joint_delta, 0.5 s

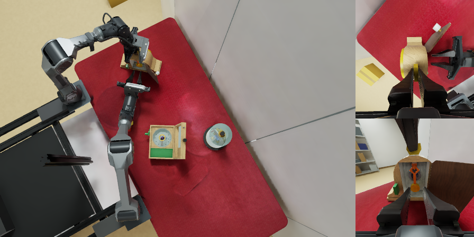R joints 67 150 -90 20 -49 -14, 314 258 81, 63 77 -12, 77 -63 1, 28. L joints 10 101 -74 -9 61 52, 357 321 171, 13 -10 -99, -64 -77 -1, 9. Camera 283 -223 1397, 8 14 -99, 88 -48 0

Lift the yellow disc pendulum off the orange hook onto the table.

R504508489506507498501 L499499501498503497491
